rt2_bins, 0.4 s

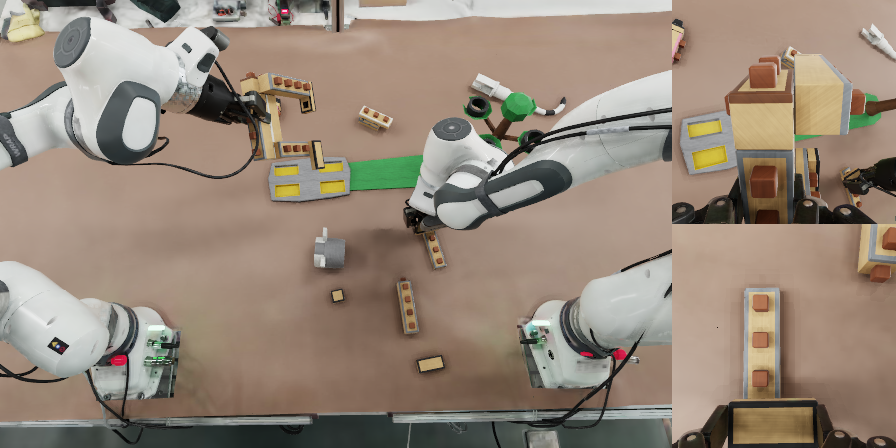R 262 -215 47, -20 -5 -98, -23 97 0, 63. L 379 172 361, 23 -50 -84, -12 -87 49, 31. Camera -94 18 1032, 35 1 -94, -1 -100 -1

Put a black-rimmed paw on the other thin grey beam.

0 128 128 128 128 128 128 187 128 128 128 128 128 128 254
